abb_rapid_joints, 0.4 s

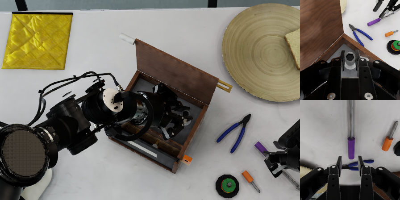R joints 58 -58 -12 84 -105 14 13, 351 -313 57, 35 27 -90, -63 77 -1, 35. L joints -83 -1 29 -52 -94 2 26, 426 -91 141, 12 -70 -71, -99 -16 -1, 22. Camera 101 5 1175, 33 -1 -94, -3 -100 0
T_ROB_R: MoveAbsJ [57.9,-57.8,-12.4,84.5,-105.3,14.0,13.4], vmax, fine, tool0;
T_ROB_R: g_MoveTo 34.6;
T_ROB_L: MoveAbsJ [-83.3,-0.7,28.7,-52.2,-94.2,2.0,25.8], vmax, fine, tool0;
T_ROB_L: g_MoveTo 21.9;

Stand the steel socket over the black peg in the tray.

T_ROB_R: g_MoveTo 35.6;
T_ROB_L: MoveAbsJ [-82.2,-1.4,28.8,-51.1,-93.8,1.6,25.8], vmax, fine, tool0;
T_ROB_L: g_MoveTo 0.0;
